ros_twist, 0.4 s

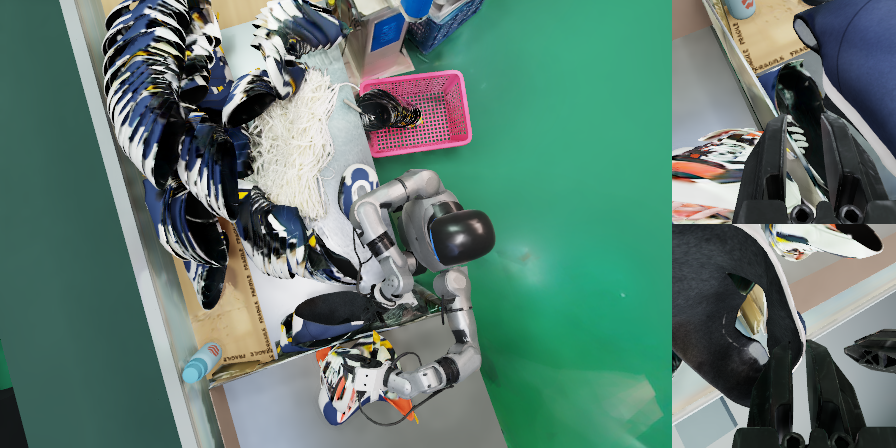R 254 164 261, 60 50 -63, -14 84 53, 8. L 331 246 279, 75 -38 -54, -44 -90 0, 20. Camera 263 -59 1322, -1 -4 -100, -96 28 0

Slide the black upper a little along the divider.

right_twist: {linear: {x: 0.014, y: -0.091, z: 0.092}, angular: {x: -0.05, y: 0.04, z: 0.01}}
right_gripper: {position: 0.000}
left_twist: {linear: {x: 0.000, y: 0.000, z: 0.000}, angular: {x: 0.00, y: 0.00, z: 0.00}}
left_gripper: {position: 0.019}
